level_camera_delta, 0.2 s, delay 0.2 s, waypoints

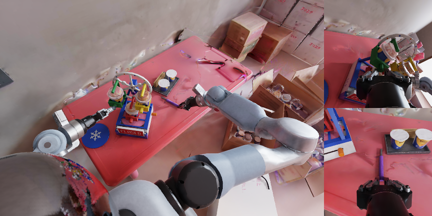R 108 872 589, -52 79 33, 54 0 84, 15. L -223 666 441, 51 40 76, 70 -71 -10, 16. Camera 883, 0 83 55, 100 0 0

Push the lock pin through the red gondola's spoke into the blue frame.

R501500501500502500485 L500501501500500500484
